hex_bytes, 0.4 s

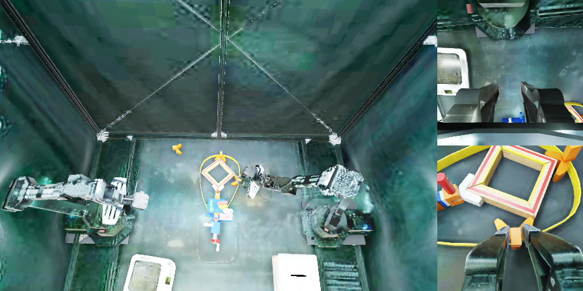R 123 1194 412, -73 61 30, 38 0 92, 11. L -314 953 230, 9 100 1, 8 -2 100, 26. Camera 1231, 2 90 44, 100 -2 0

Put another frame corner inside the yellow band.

7E18477E185E8047ABFFF8008008008008008007FD
